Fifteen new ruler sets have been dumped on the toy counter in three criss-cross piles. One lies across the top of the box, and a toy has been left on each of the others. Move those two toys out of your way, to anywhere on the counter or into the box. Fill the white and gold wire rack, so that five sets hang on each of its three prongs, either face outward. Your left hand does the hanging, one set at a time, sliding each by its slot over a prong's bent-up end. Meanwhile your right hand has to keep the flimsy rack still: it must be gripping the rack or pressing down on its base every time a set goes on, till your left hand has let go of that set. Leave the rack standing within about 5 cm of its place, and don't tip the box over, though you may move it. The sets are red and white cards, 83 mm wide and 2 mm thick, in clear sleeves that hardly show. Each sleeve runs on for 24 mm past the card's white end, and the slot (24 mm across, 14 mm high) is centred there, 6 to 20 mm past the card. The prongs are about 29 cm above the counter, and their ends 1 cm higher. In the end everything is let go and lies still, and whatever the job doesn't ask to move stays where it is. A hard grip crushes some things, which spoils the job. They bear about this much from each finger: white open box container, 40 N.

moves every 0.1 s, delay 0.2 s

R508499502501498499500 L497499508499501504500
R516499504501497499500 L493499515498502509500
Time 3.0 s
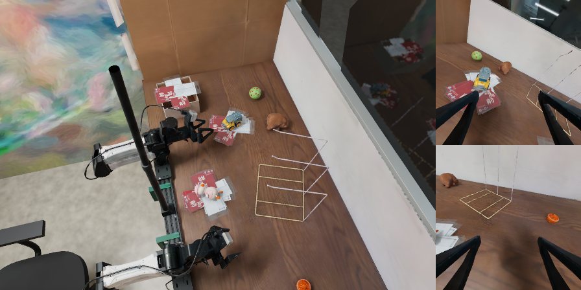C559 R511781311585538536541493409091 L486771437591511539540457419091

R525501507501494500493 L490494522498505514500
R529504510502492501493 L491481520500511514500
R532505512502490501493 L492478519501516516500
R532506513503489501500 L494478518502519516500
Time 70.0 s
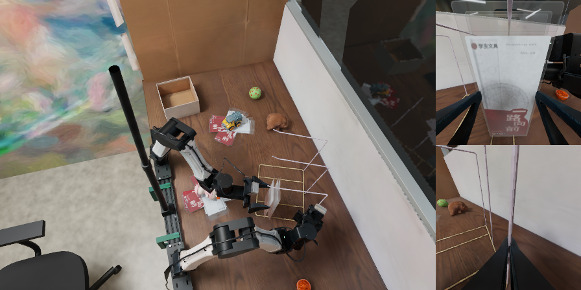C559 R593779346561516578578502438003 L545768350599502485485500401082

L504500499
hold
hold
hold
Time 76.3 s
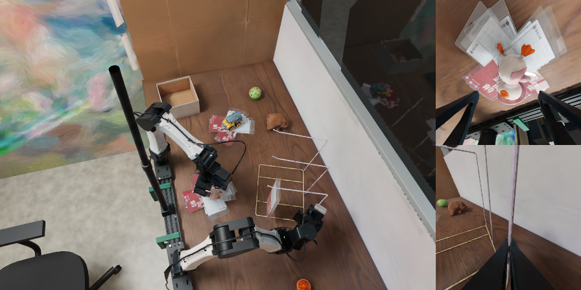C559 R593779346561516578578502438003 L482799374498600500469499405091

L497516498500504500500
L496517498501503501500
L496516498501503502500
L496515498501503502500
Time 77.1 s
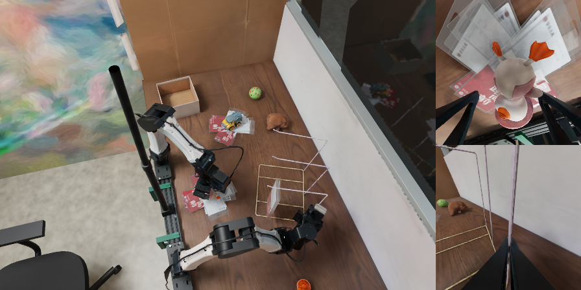C559 R593779346561516578578502438003 L482806375500600499468499405091

L496511498501503502500
L495508498501503502500
L496506498501503502500
L496505498501503502500
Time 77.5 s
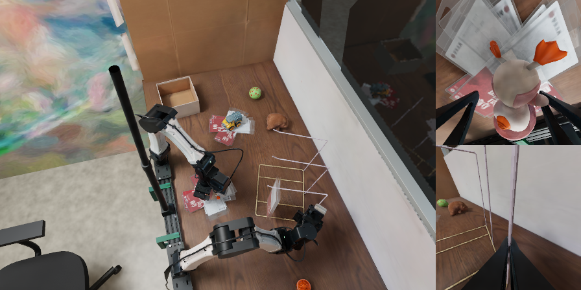C559 R593779346561516578578502438003 L482809375500600499468499405091

L497505498501503501500
L497505498501503501500
L497504499501503501500
L498502499
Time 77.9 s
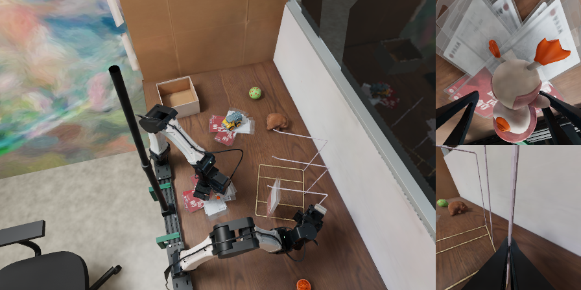C559 R593779346561516578578502438003 L482809374499600499467499406091

hold
hold
hold
hold
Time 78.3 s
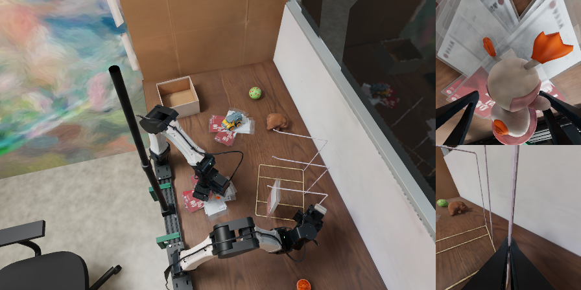C559 R593779346561516578578502438003 L481810374498600500465499406091

L500500500500500500460
L500500500500500500460
L500500500500500500463
L500499501501499500481
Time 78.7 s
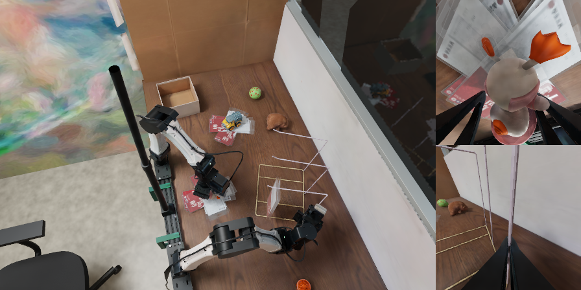C559 R593779346561516578578502438003 L481810374498600500465499406061

L500499501501499500488
L501499500500499500491
L501491500500500500491
L501482500500500500491
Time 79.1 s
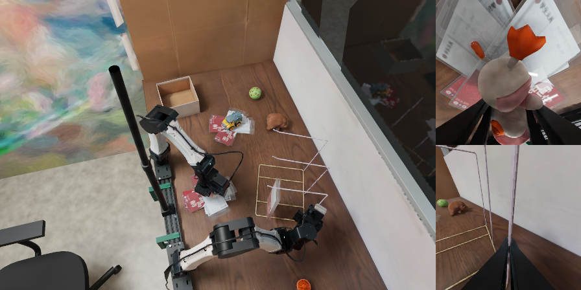C559 R593779346561516578578502438003 L481810374498600500465499406043

L502471504500497499490
L507461504498495496490
L510464514496489494490
L511472525496483492490
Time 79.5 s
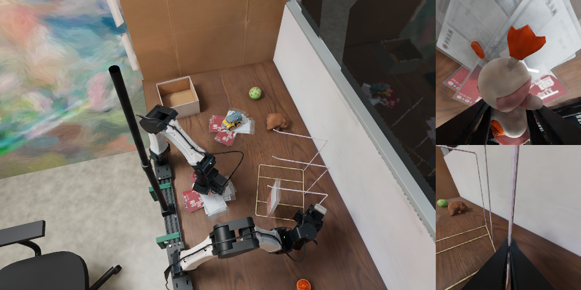C559 R593779346561516578578502438003 L478807376493600504465501406043

L507483536497479494490
L499491541499478497490
L496495543500477498490
L496495542500477498490
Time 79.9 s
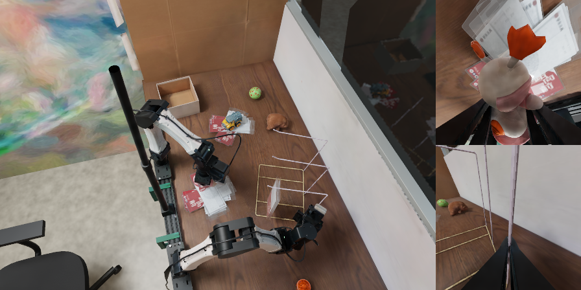C559 R593779346561516578578502438003 L479801386497600500483499401043

L496495543500477498490
L496495543500478498490
L496496543500478497490
L496496543500479497490
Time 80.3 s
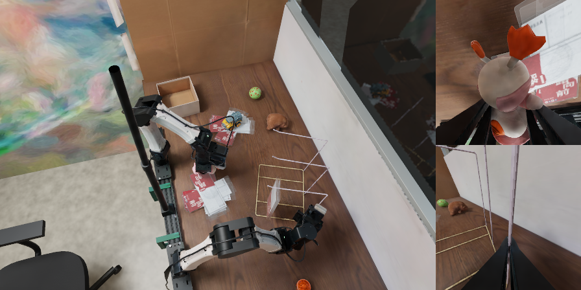C559 R593779346561516578578502438003 L478801400496600499508500400043

L496496543500479497490
L496496542500480498490
L495503538500483498490
L496509532501486498490
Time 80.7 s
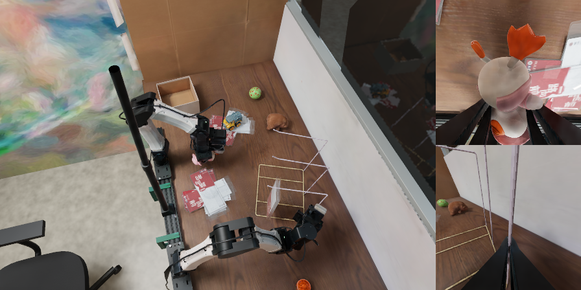C559 R593779346561516578578502438003 L477801414497600498534499406043

L496510522501491498490
L498512513501495499490
L498514508
L498515505
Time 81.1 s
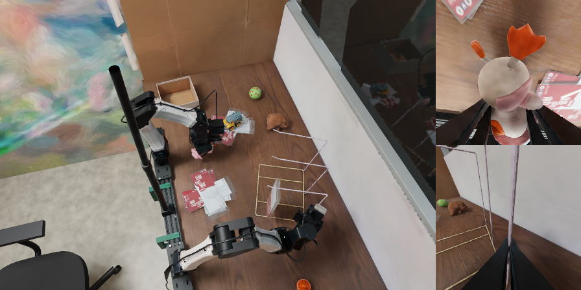C559 R593779346561516578578502438003 L476805421499600498545499411043

L498512505
L498508505
L498507505
L499507504
